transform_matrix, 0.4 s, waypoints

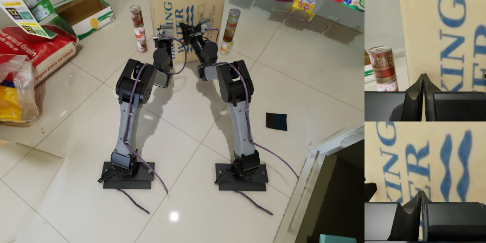R 601 23 235, 72 51 47, 61 -79 -6, 0. L 581 116 236, 89 14 44, 17 -98 -4, 0. Camera -199 28 856, 45 -1 -89, 1 -100 2
right matrix: -0.346 0.607 0.716 0.601 -0.326 -0.793 0.515 0.023 0.880 -0.056 0.472 0.235; gripper: 0.000
left matrix: -0.426 0.170 0.889 0.581 -0.106 -0.985 0.137 0.116 0.898 -0.036 0.438 0.236; gripper: 0.000

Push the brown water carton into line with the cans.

right matrix: -0.440 0.416 0.796 0.622 -0.249 -0.908 0.337 0.007 0.863 -0.050 0.503 0.255
left matrix: -0.521 0.031 0.853 0.606 -0.030 -0.999 0.018 0.132 0.853 -0.016 0.521 0.269
